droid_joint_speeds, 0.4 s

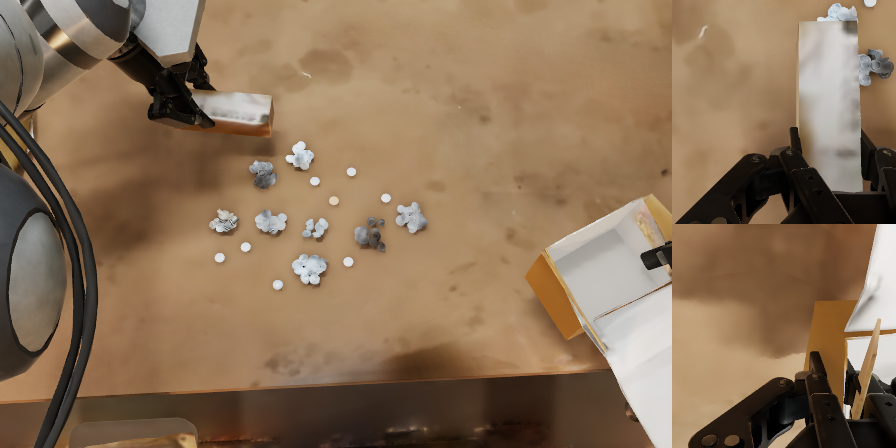R joints -28 1 2 -154 44 138 -87, 351 -388 78, 7 49 -87, -40 81 42, 14. L joints -12 39 4 -96 -35 127 -62, 643 137 71, -11 -41 -90, -97 24 0, 41. Camera 120 37 851, 39 -6 -92, -14 -99 0

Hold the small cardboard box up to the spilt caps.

[0.14, -0.11, 0.09, -0.13, 0.19, 0.13, 0.19, 0.84, 0.00, 0.00, 0.00, 0.00, 0.00, 0.00, 0.00, 0.99]
